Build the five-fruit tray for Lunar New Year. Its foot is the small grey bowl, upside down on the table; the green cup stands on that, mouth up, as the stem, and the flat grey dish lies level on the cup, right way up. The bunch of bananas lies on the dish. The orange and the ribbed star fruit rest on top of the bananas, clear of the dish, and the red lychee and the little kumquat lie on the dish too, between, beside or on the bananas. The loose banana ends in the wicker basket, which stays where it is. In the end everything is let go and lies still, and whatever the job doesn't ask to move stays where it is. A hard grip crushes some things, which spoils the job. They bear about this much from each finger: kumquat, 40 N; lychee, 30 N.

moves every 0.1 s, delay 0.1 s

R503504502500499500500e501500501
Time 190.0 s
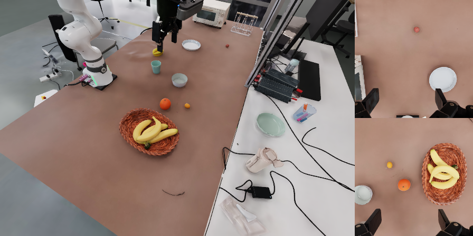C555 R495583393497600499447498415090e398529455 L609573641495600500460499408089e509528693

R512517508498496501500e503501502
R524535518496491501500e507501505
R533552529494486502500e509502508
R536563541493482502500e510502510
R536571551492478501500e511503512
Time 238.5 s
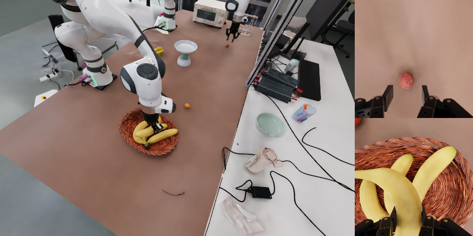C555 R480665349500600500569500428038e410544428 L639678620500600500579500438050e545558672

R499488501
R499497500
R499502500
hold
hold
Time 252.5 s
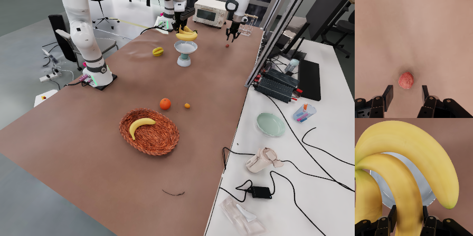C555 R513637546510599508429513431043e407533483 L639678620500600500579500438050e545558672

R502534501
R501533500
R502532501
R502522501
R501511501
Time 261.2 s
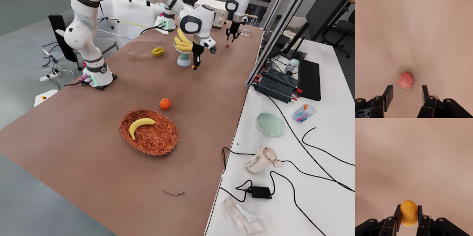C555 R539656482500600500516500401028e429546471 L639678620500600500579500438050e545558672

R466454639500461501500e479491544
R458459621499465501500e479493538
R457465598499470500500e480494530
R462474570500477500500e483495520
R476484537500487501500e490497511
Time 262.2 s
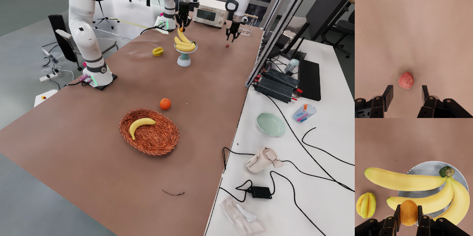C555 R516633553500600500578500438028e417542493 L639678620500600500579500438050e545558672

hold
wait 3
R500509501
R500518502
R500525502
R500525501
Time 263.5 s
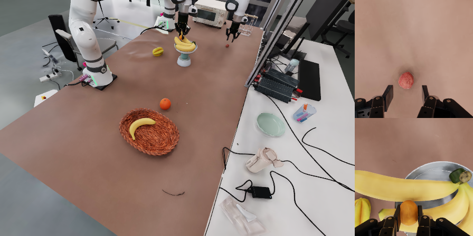C555 R516648554499600500578500438028e420545495 L639678620500600500579500438050e545558672

R500502500
R501501501500500500511
R501500501500500500511
R500499500500500500508
hold
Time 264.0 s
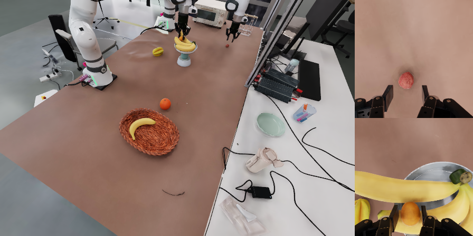C555 R516648554499600500578500438040e420545495 L639678620500600500579500438050e545558672

R499488500
R499478500
R499465500500500500540
R499461499500500500540
R499466499500500500540
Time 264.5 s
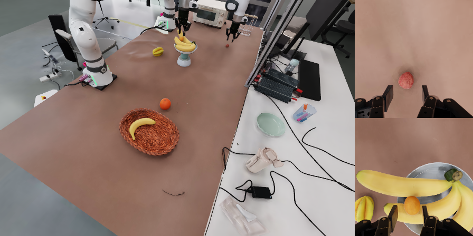C555 R516638554500600500578500438048e418543494 L639678620500600500579500438050e545558672

R499472499500500501537
R499487500500500501527
R500497500500500500517
R500502500500500500507
hold
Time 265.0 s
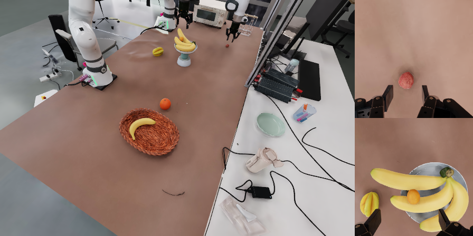C555 R516629554499600500578501438090e417541493 L639678620500600500579500438050e545558672

hold
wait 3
R503502492e501499498
R512509470e502498491
R523520438e504496481
R528529407e505494471
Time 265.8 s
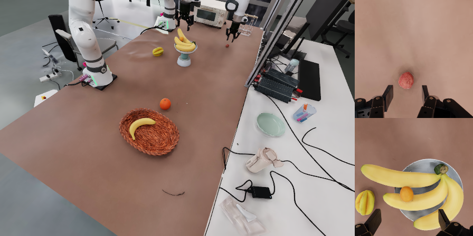C555 R519632546499600500578501438090e417541490 L639678620500600500579500438050e545558672

R524534386e502492464
R513537371e498490461
R499540361e494490459
R482541358e490490459
R466540363e486490460
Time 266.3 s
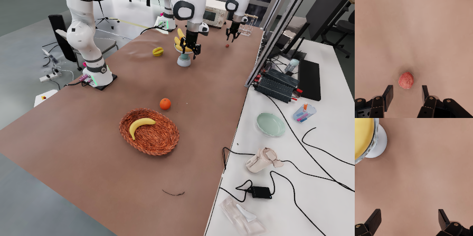C555 R527651480498600500578501437090e419538472 L639678620500600500579500438050e545558672

R452537375e482490464
R443533392e481491469
R440528413e480492476
R445522434e482493482
R457516455e486495488
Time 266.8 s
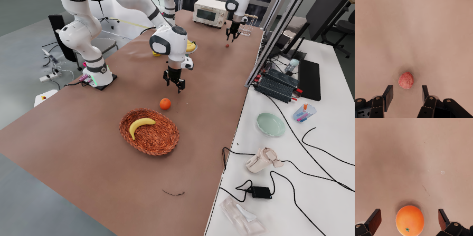C555 R501668421499600501578502437090e412534455 L639678620500600500579500438050e545558672

R475509476e491497494
R491502494e496498499
hold
hold
hold
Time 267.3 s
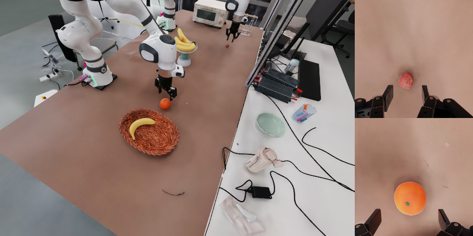C555 R492672411499600501578501438090e408533452 L639678620500600500579500438050e545558672

hold
hold
hold
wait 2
L500500500500483500500
L500500500500465500500
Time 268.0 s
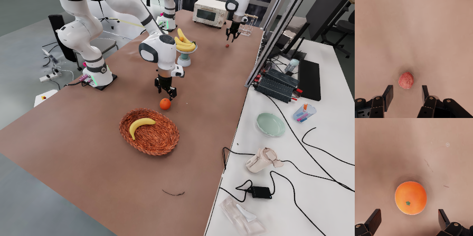C555 R492672411499600501578501438090e408533452 L639678620500600500582500443050e545558672

L501500500501459500500
L500501498501459500500
L500502503494475500500
L499504506488490500500
L497505512484494500500
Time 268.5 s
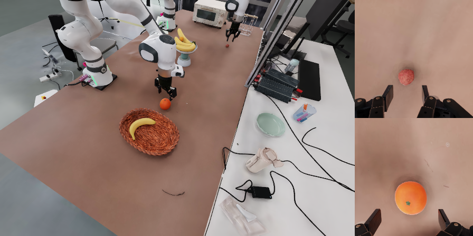C555 R492672411499600501578501438090e408533452 L639678620500600495600500498050e544558670

L496505510484494500500
L496515499488496499500
L497526496493498499500
L500531491497499499500
L502528490
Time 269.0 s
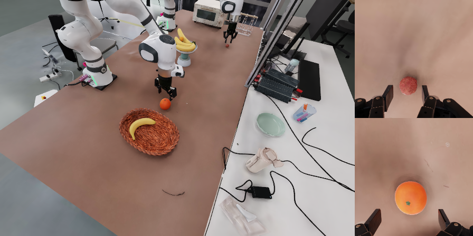C555 R492672411499600501578501438090e408533452 L637686622501597475600500506050e546556677

L502516494
L502508497
L501502500500500500482
L501500500500500500482
L501500500500500500486
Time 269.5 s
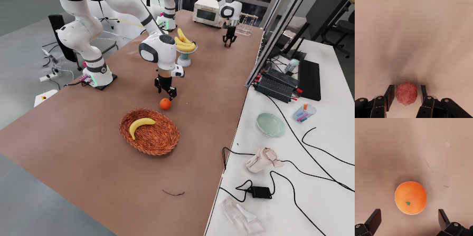C555 R492672411499600501578501438090e408533452 L638692620502597474600500506040e548560676

hold
hold
L500500501
L500483505
L500466509
L498453509
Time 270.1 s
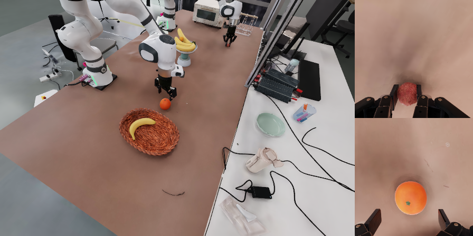C555 R492672411499600501578501438090e408533452 L638689621502597474600500506032e548559677

L497455507
L497479502
L498496501
L499505501
hold
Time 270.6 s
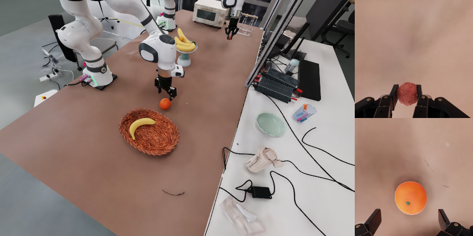C555 R492672411499600501578501438090e408533452 L638675623501597474600500506032e542551680

hold
hold
hold
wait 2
L498499496500502500500e499500499
L492496486501508499500e496498496
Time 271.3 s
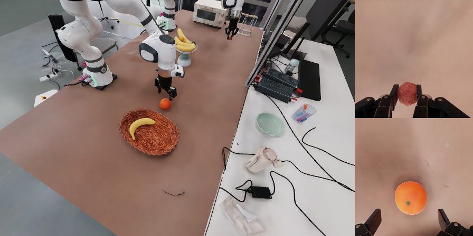C555 R492672411499600501578501438090e408533452 L638675623502597474600500506032e542551679

L483491472501516498500e492496491
L473485458501523497500e487494487
L464482449501529496500e483493485
L456480444502534495500e480492483
L447477440502538495500e477492482
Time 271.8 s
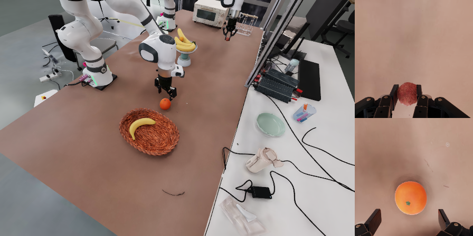C555 R492672411499600501578501438090e408533452 L624669603497597477594494466032e536549673

L439475439503542495500e474491482
L432473440503545494500e471490483
L427472443502546494500e470490485
L422472448502547494500e468490488
L420472456503547494500e468490490
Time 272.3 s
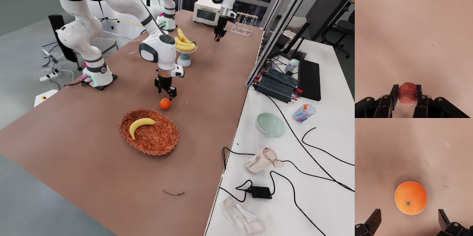C555 R492672411499600501578501438090e408533452 L589655571493599486537490408032e521544665

L420472462503546494500e469491493
L422472468502544495500e470491496
L426474476502542496500e472492498
L431476482502539496500e475493500
L439479487502534496500e478494501
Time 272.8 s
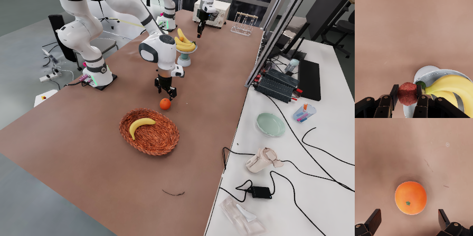C555 R492672411499600501578501438090e408533452 L547640552495600496455494411032e506539662

L449482492502529496500e482495502
L459485495502523497500e486496502
L470489497501517498500e490497501
L484494499501510499500e495499501
L497499500501503500500e499500500
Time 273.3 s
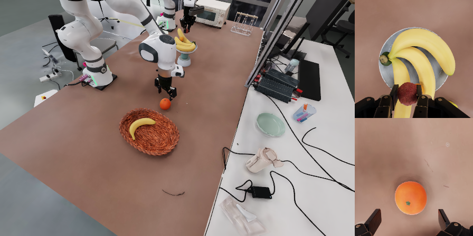C555 R492672411499600501578501438090e408533452 L523632548500600500421500439032e497536663

L501500500
hold
hold
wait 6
L499513497
L498526495499501500500
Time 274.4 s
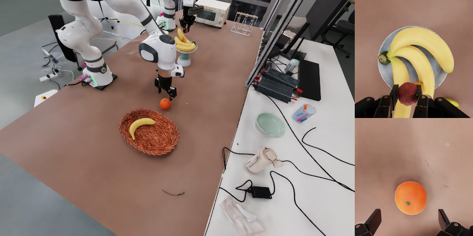C555 R492672411499600501578501438090e408533452 L523632548500600501420500440032e497537662

L498536495
L499534498
L500518500
L500509500
L500502500
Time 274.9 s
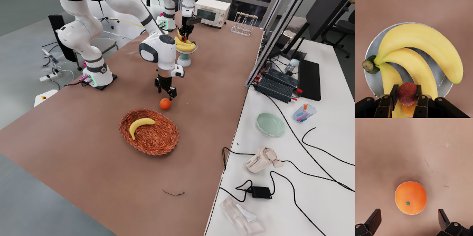C555 R492672411499600501578501438090e408533452 L522646547500600500419500441032e498539658

L500502500
L500501500500500500509
L500500500500500500509
L500500500500500500506
L500499500
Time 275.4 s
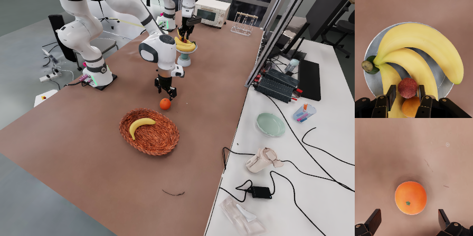C555 R492672411499600501578501438090e408533452 L522647547500600500419500441041e498539658

L500486500
L500473501
L500457501500500500540
L500452502500500500540
L500452501501500500540
